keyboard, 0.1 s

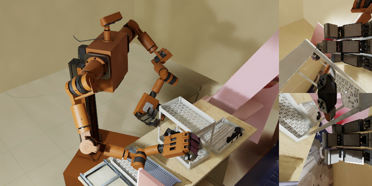R 305 1161 1174, 55 76 34, -50 -3 87, 0, tips -140 -60 122, -125 -85 115, -69 -79 89, -51 -105 79. L 129 1155 1392, 65 -23 -72, -75 -3 -66, 0, tips -138 70 117, -120 91 113, -67 84 92, -46 108 81. Base. Head -23 52. Camera 1351, 0 56 83, 100 0 0

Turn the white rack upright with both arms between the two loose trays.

R> r1 s4 z43 thumb 1 4 4 index -5 -5 5 middle -16 -14 6 ring -15 -14 5 L> a2 f1 z43 thumb 0 -4 4 index -4 5 4 middle -14 15 4 ring -13 14 4
